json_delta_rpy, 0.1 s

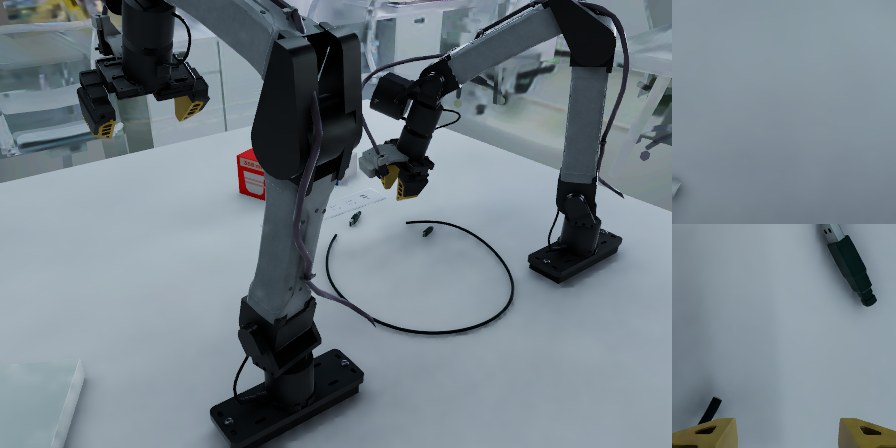R 297 -126 80, 24 16 -96, 97 -4 23, 35. L 273 354 326, 48 -1 -87, 2 -100 2, 94. Camera -492 598 589, 71 -52 -48, -59 -81 0

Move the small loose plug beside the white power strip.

{"right": {"position": {"x": -6.4, "y": -2.3, "z": -1.9}, "rotation": {"roll": -0.7, "pitch": 0.3, "yaw": 1.8}, "grip": 0.37}}
